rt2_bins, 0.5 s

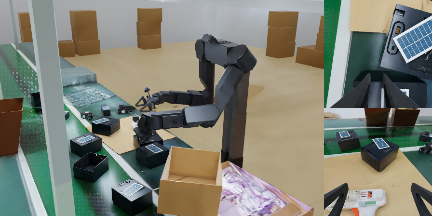R 444 -230 142, 94 -1 -34, 0 -100 2, 99. L 544 159 97, 13 -39 -91, -95 -33 0, 20. Camera 971 1695 867, -31 -89 -34, -94 33 0

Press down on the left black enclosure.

0 128 128 128 128 128 128 2 128 130 115 128 128 128 203
